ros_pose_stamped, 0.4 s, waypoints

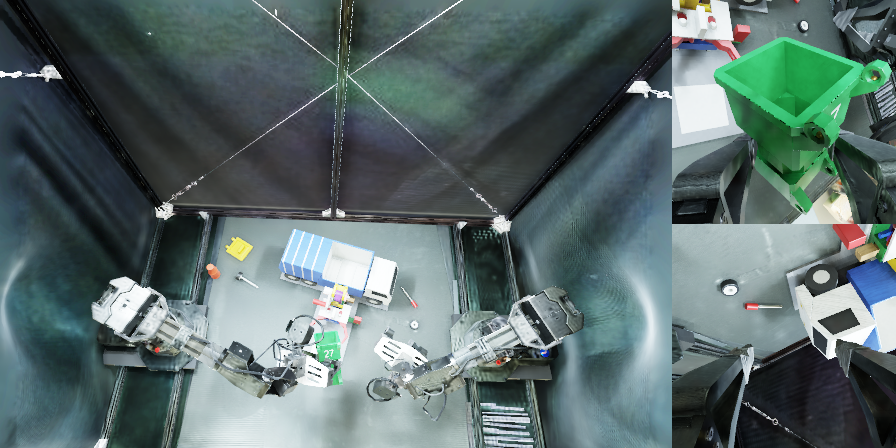R -9 -187 171, 60 -1 -80, 40 87 29, 63. L -83 1 212, 35 -62 -71, -32 -79 53, 51. Camera -218 11 1257, 44 -2 -90, 3 -100 3
right_pose: {position: {x: -0.0095, y: -0.1872, z: 0.1707}, orientation: {x: 0.245, y: 0.917, z: 0.076, w: 0.306}}
right_gripper: {position: 0.0628}
left_pose: {position: {x: -0.0833, y: 0.0006, z: 0.2122}, orientation: {x: 0.918, y: -0.098, z: 0.224, w: 0.311}}
left_gripper: {position: 0.0509}

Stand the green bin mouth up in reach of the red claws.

right_pose: {position: {x: -0.0064, y: -0.1907, z: 0.1608}, orientation: {x: 0.243, y: 0.915, z: 0.060, w: 0.317}}
right_gripper: {position: 0.0632}
left_pose: {position: {x: -0.0832, y: 0.0006, z: 0.2121}, orientation: {x: 0.919, y: -0.098, z: 0.224, w: 0.311}}
left_gripper: {position: 0.0099}
